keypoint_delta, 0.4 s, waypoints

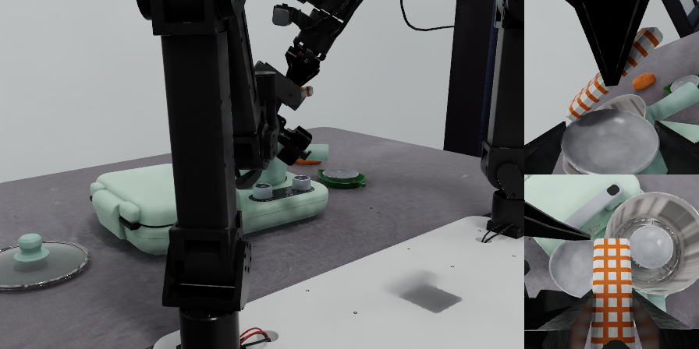R 40 130 973, -49 87 5, 10 0 99, 33. L 7 169 943, 11 3 99, 81 57 -10, 78. Camera 361, 0 27 96, 100 0 0

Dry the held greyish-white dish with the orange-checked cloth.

R495500495504501513502502488 L500500500490493501510507499
